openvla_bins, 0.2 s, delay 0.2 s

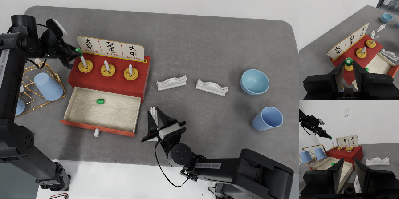R 15 46 756, -43 -83 36, 88 -30 37, 32. L -264 -171 765, 52 -14 84, 64 72 -28, 22. Camera 876, 2 -38 -92

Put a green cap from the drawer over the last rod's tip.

128 128 128 128 128 128 95 129 129 133 125 131 130 16
